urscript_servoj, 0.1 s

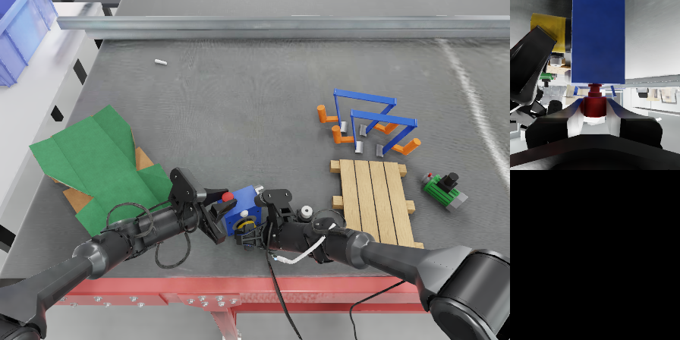R joints 34 97 -46 94 11 -63, 313 -29 39, 43 56 -71, -25 83 50, 43. L joints -22 98 -49 63 -38 -43, 359 19 126, 48 -80 -35, 86 52 -1, 26. Camera 0 -9 746, 57 -5 -82, -10 -99 -1
servoj([0.5995, 1.6849, -0.7975, 1.6439, 0.1893, -1.0955]) # right
rq_move(122) # right
servoj([-0.3762, 1.7098, -0.8544, 1.1058, -0.6621, -0.7560]) # left
rq_move(175) # left

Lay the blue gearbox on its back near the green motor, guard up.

servoj([0.5990, 1.6899, -0.7943, 1.6711, 0.1960, -1.1281]) # right
rq_move(255) # right
rq_move(255) # left
